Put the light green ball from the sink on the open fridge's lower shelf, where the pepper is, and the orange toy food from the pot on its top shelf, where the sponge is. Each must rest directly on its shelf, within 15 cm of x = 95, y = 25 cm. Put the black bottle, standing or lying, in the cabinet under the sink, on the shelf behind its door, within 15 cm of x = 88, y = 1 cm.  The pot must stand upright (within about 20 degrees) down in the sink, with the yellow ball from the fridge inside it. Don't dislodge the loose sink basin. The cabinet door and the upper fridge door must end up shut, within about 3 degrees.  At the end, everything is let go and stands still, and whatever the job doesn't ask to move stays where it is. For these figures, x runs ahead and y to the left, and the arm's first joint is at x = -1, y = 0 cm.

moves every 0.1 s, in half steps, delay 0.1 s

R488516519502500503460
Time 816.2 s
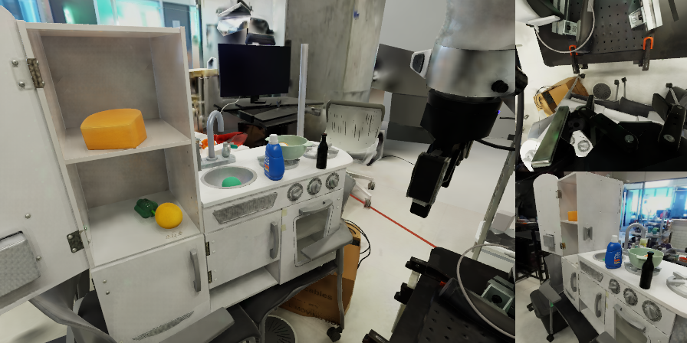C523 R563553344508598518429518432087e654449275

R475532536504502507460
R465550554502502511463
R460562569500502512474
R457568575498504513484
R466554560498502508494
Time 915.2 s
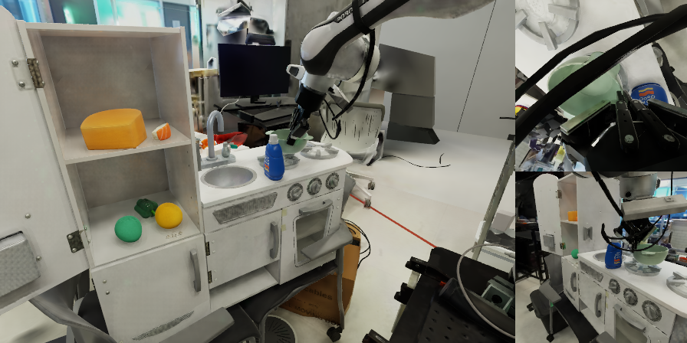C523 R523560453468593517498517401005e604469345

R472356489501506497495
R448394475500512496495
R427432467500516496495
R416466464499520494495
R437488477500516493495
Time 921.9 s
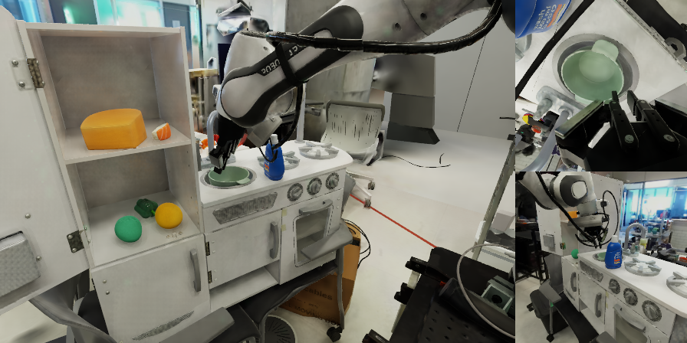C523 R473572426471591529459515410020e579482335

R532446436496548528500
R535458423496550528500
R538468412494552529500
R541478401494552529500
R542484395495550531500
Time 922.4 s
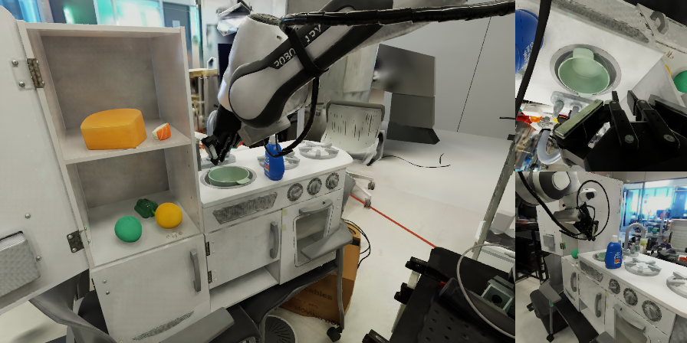C523 R473564416466586538432506426020e581472324

R541488398497550530500
R542492403496550528500
R534496409496550528500
R528500418497550530500
R517504427497550530500
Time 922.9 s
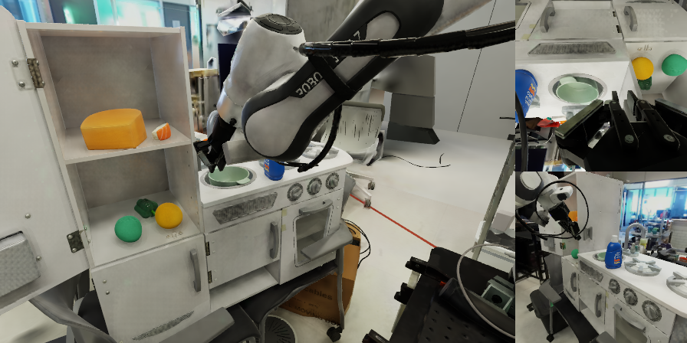C523 R474563399464580548414492450020e580468306

R507510438497550530500
R492518451500550531500
R480524463500550531500
R466528474502550531500
R455530483502552531500
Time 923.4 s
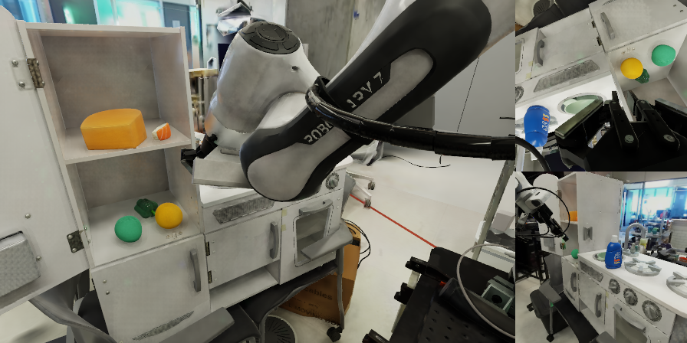C523 R471565387467576556406476477020e576472290

R444530492502552531500
R438532498504552530500
R439532507503554528500
R438534514503554528500
R439538530503540521500
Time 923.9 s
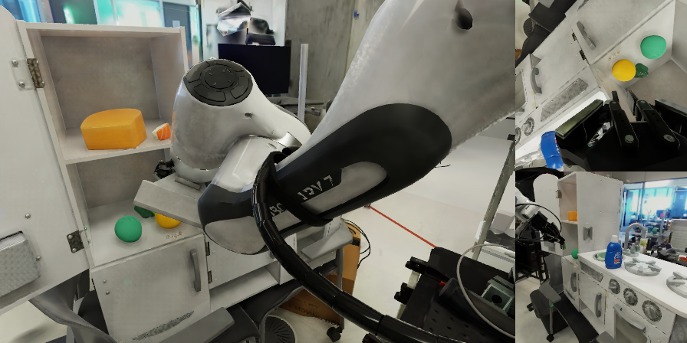C523 R460572382473571565409459506020e567488279

R441540542504526514500
R450538549503516510500
R459532553501512506500
R468524547499508505500
R474518539497506507500
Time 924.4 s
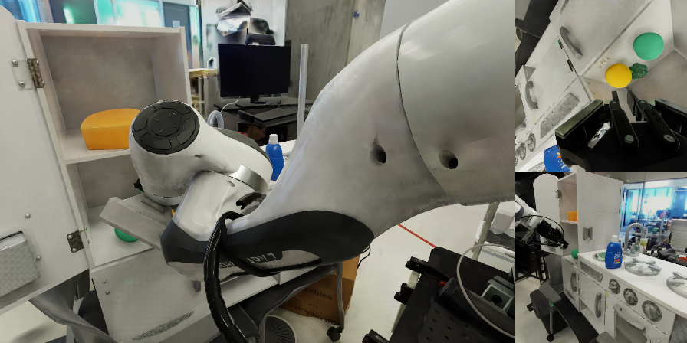C523 R451579387476567570412455512020e560502280

R479516531496506505500
R484514528494506506500
R488514526494506506500
R489514525494506506500
R490514527493506504500
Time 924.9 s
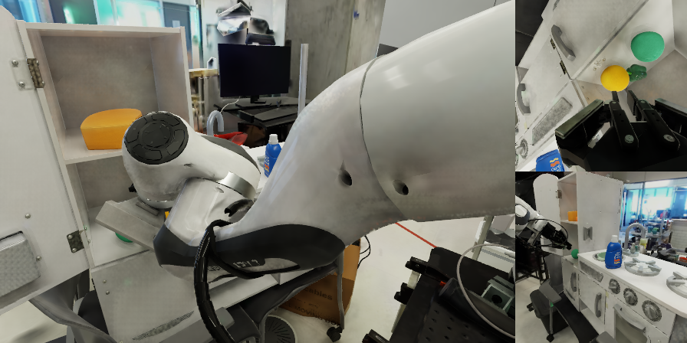C523 R448581390475567570412455512020e558507284

R490512527493506504500
R493508523493506504500
R495504519494506506500
R499502514494506506500
R501502513494506506500
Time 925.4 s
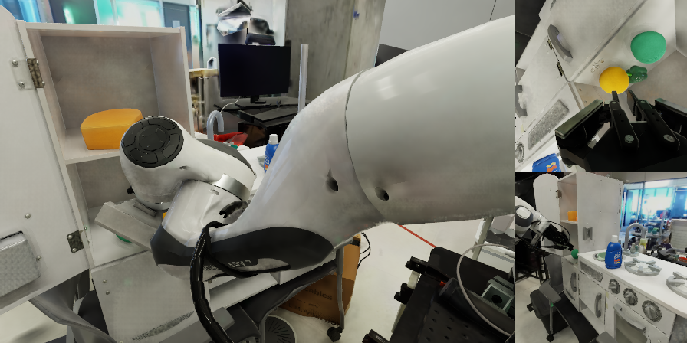C523 R446583391476567570412455512020e557509287

R503500512494506506500
R503500512493506504500
R503498512495504503500
R502498508
hold
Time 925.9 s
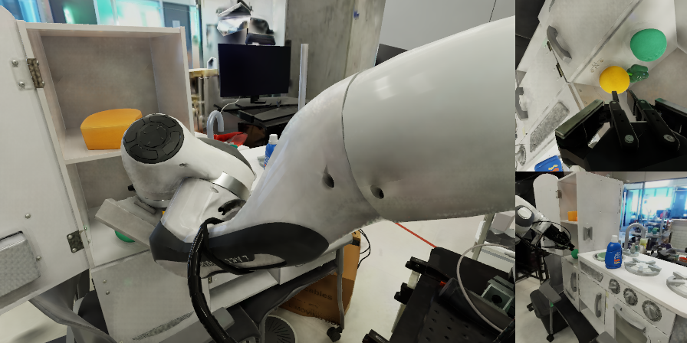C523 R446583393476568570413453516020e557510288

hold
R500500496
R500500496
R501498497
hold
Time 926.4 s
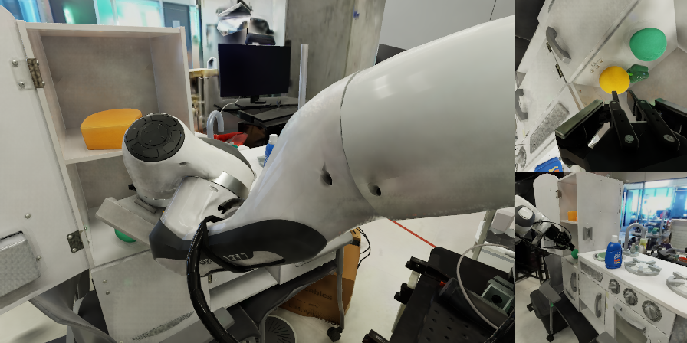C523 R446583393476568569413453516020e557510288

R504498500
R504498500
R504498500
R504498500
hold
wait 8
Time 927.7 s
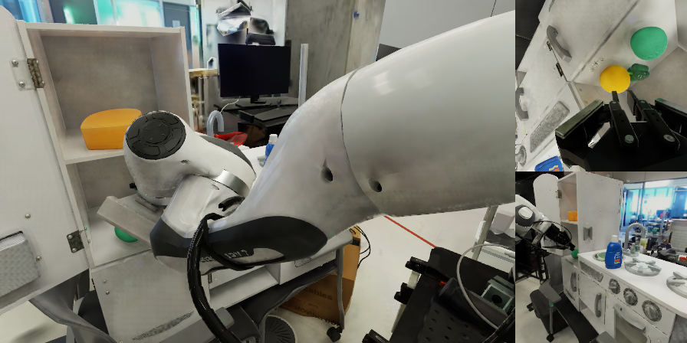C523 R447583393476568569413453516020e557509289

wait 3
R494512513500500500540
R490526527500500500540
R485538542501500502540
R477546556503500501540
R468554566504498502535
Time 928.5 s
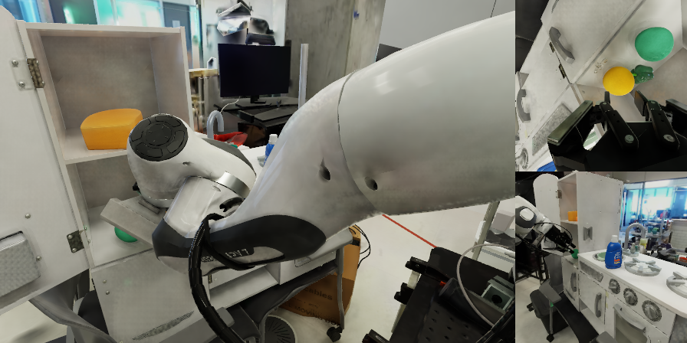C523 R448586396477570568413454518052e557511291

R463558567505498501525
R464554557505498501516
R463550548504498500506
R466546537
R467542531
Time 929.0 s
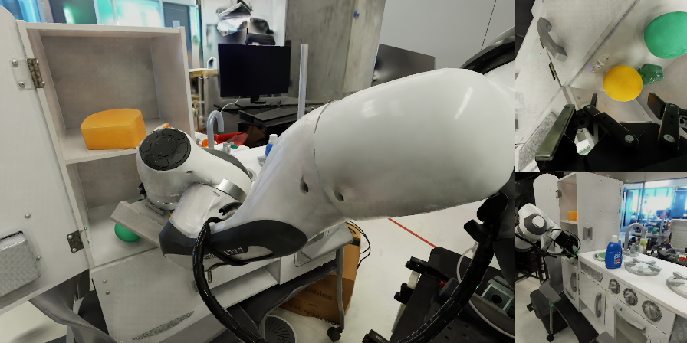C523 R445593405477569568413454517078e555518300

R470538527
R474534523
R476532519
R478534518
R480534517
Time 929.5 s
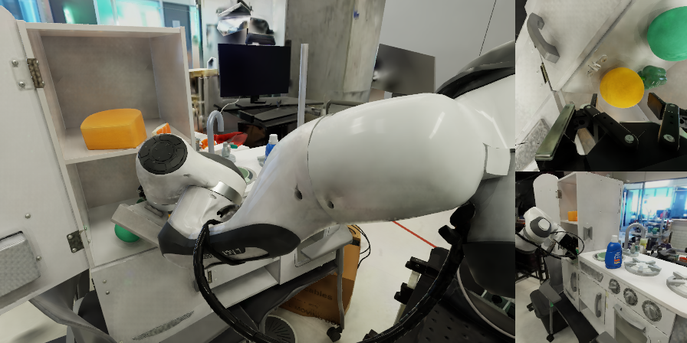C523 R443595408477569568412455516078e555523306

R481536519
R483534518
R485530514
R486528508
R487526506
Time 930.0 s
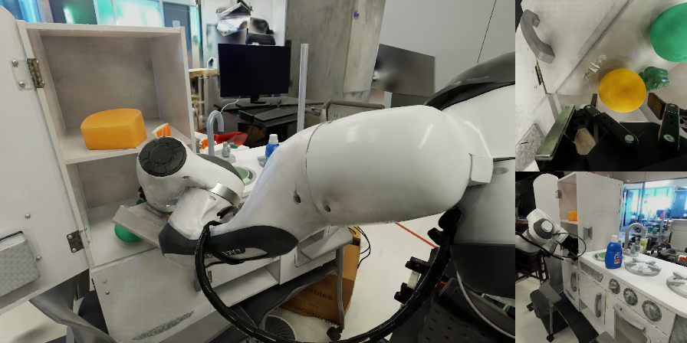C523 R442597410476569568412455515078e556526309

R489524504
R490524503e503522521
R488518503
R487510501
R488498500
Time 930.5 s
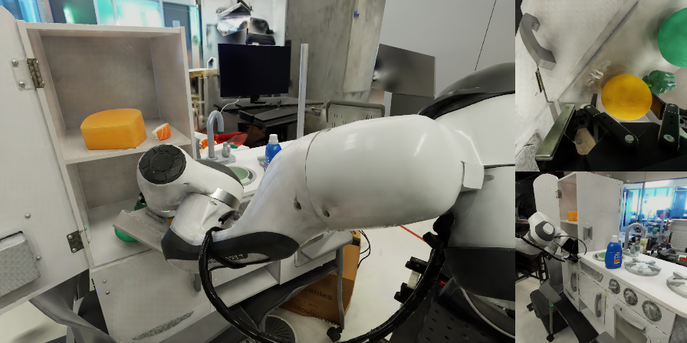C523 R442601411477569569413454517077e556528311

R489492497
R491490493
R495492491
R499496494
R502498496
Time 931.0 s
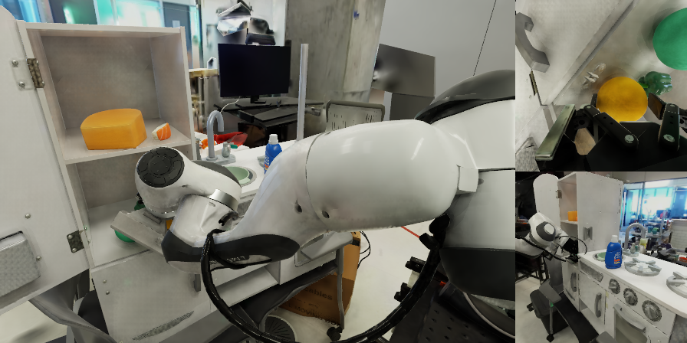C523 R440600411476568569413453516077e556529312

R503500498
R503498498
R503498498
R503498498
R503498498
R503498498
R503498498
R504498500
R504498500
R504500500
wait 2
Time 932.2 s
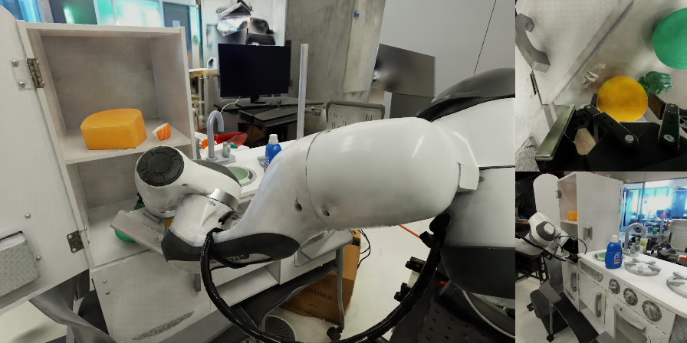C523 R441600411476568569413453516077e556529312

R501500497500498500460
R500500500500498500460
R498498501501498502460
R497498502501498502460
R497500502501498502460
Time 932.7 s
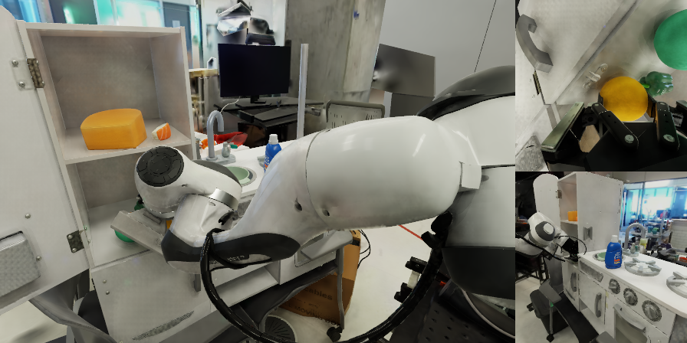C523 R441600411477569569413454517061e556528311

R497500502501498502460
R497500502501498502460
hold
hold
hold
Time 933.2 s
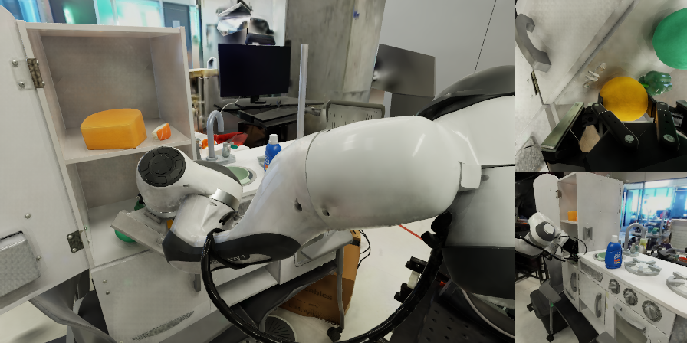C523 R441600411476568569413453516061e556528311

hold
R502482485
R506462471
R523442442
R541426417
R556424410
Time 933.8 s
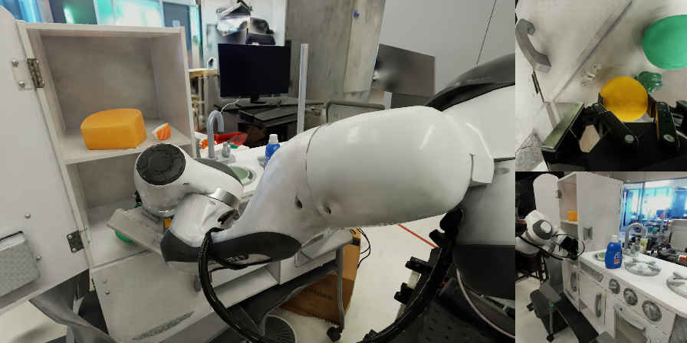C523 R440595405473567569414451514061e556522304

R567430410499504494490
R573438419497504495490
R563454446
R573442447
R584426442
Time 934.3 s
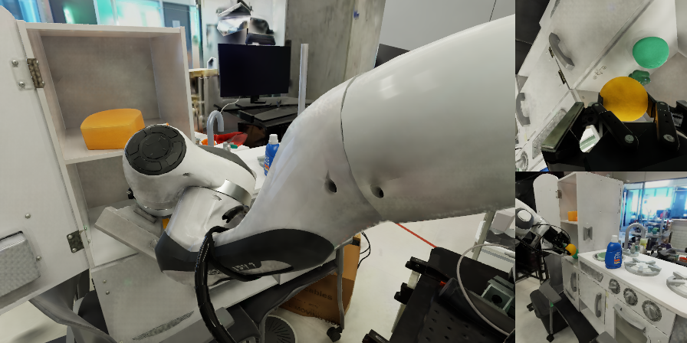C523 R448585389475568569413453515061e559506286

R600412461496490489490
R613408479490478480490
R613416509486472476490
R608424533481470476490
R598434539479470477490
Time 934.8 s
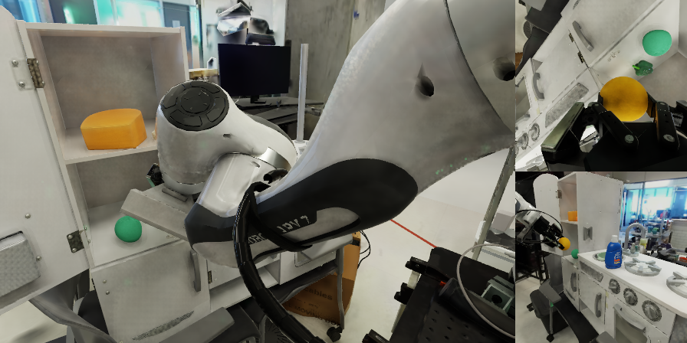C523 R464572386476572565407463506061e567488281

R583442545479468480490
R571444553480468479490
R559450551482470483490
R548456564483470480490
R544464574482470478490
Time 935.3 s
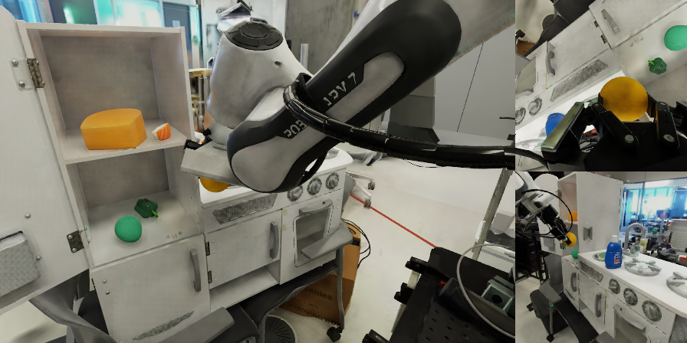C523 R477565395475581553403476491061e576471295

R535470574485474479490
R520474588486474480490
R509482597488474479490
R503490601488474479490
R495498608486476480490
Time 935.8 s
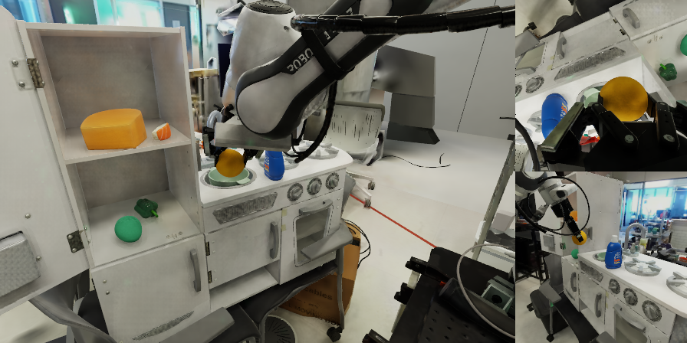C523 R483562409478588541404488474061e581468310

R488508612485476479490
R482516618487476478490
R477536617488476479490
R473552614489478481490
R472554594492484486490
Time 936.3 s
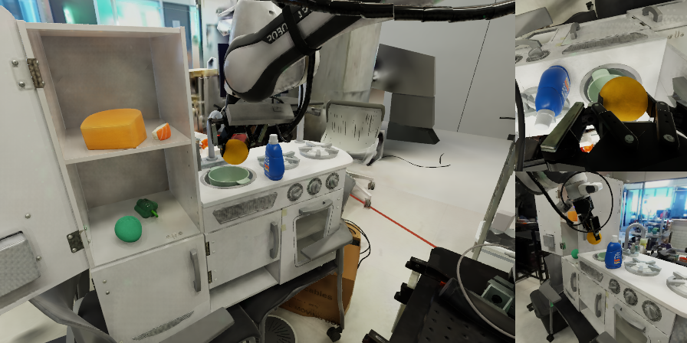C523 R484563425484594531409498459061e578476325

R469570580495490491490
R468580566497496495490
R473570552
R476570545
R480564540
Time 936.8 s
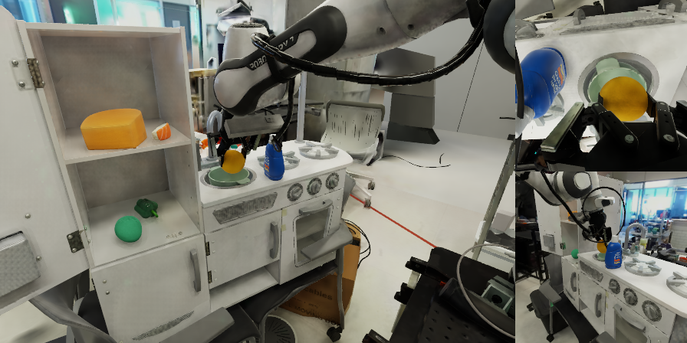C523 R481575434487595529411501455061e574489334

R482556536
R486548534
R487542533
R488536531
R490532527
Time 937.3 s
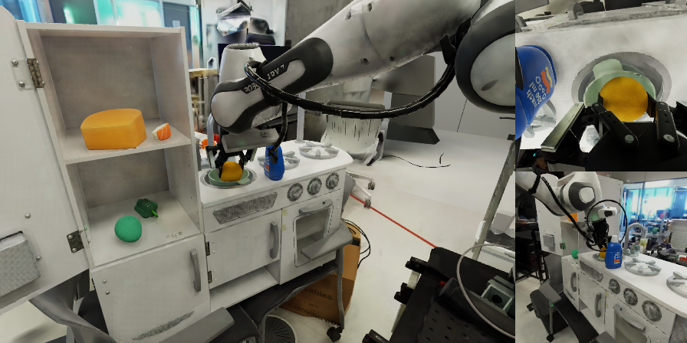C523 R479583437487595529411502455061e571497337

R491526524
R493524523
R493524523
R493526523
R495526522
